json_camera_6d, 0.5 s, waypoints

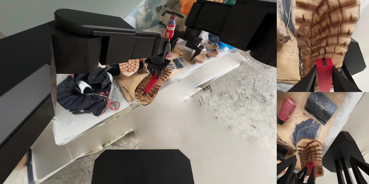R 216 -186 608, -10 61 79, 81 51 -29, 100. L 90 -83 620, 5 64 77, 83 40 -39, 27. Base. Camera 558, 0 -51 -86
{"right": {"position": [0.216, -0.186, 0.608], "rotation": [0.573, -0.609, 0.548, 0.813, 0.506, -0.289], "gripper": 0.100}, "left": {"position": [0.090, -0.083, 0.620], "rotation": [0.556, -0.656, 0.510, 0.829, 0.402, -0.388], "gripper": 0.027}, "base": [0.000, 0.000, 0.000]}

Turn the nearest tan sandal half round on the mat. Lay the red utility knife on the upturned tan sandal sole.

{"right": {"position": [0.216, -0.187, 0.608], "rotation": [0.575, -0.609, 0.547, 0.812, 0.507, -0.289], "gripper": 0.100}, "left": {"position": [0.089, -0.082, 0.622], "rotation": [0.555, -0.658, 0.509, 0.831, 0.401, -0.386], "gripper": 0.015}, "base": [0.000, 0.000, 0.001]}
